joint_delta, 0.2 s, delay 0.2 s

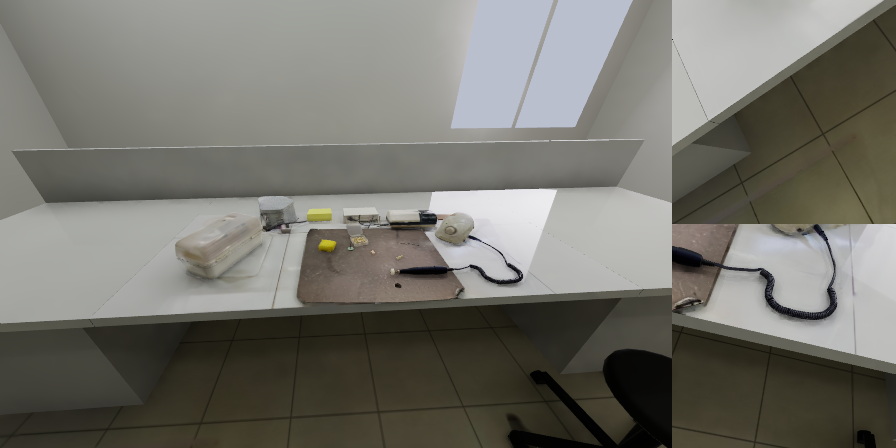R joints 80 -6 -115 96 101 3, 362 -485 361, 83 2 -56, 19 -95 24, 68. L joints -81 14 -109 -107 114 -6, 372 481 364, 64 0 -76, -40 -85 -33, 68. Base. Head 0 29. Camera 138 1 524, 88 0 -48, 0 -100 -1

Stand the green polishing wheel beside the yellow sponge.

B520505494
